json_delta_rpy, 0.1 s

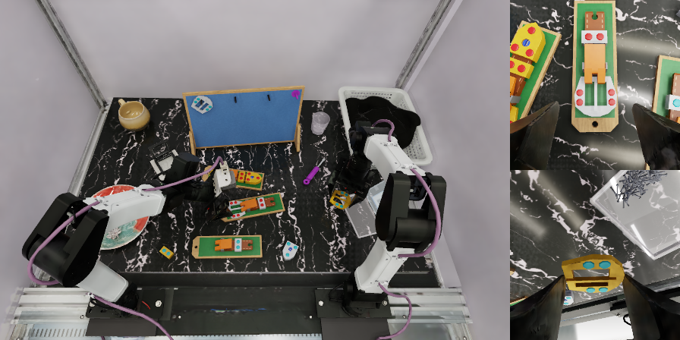R 290 -307 83, -2 0 -100, -49 -87 1, 57. L 278 42 78, 17 -82 -54, -98 -20 0, 77. Camera -124 -21 889, 54 -2 -84, 0 -100 2

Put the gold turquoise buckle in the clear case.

{"right": {"position": {"x": -4.8, "y": -16.5, "z": -3.9}, "rotation": {"roll": 0.0, "pitch": -0.1, "yaw": -7.7}, "grip": 0.55}}
